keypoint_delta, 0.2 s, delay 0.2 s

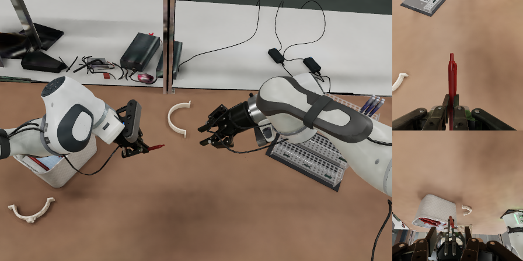R 89 755 505, -74 67 -6, 12 3 -99, 44. L -91 837 501, 56 83 3, -2 5 -100, 9. Camera 1097, 7 82 57, 100 -9 0

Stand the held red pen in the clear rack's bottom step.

R464527497498497509491493500 L556501500522483510519486493
